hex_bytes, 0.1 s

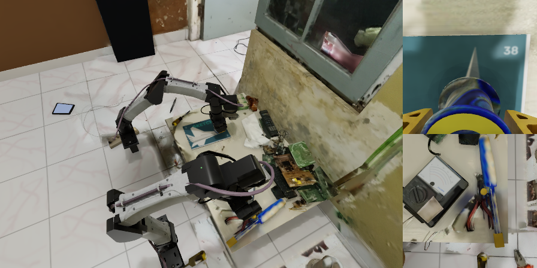R 125 621 247, 45 86 23, 46 -1 -89, 94. L 94 876 712, 15 99 7, 32 2 -95, 49. Camera 938, 0 80 60, 100 0 0

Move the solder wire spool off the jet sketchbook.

800800800800800800000800800800800800800980
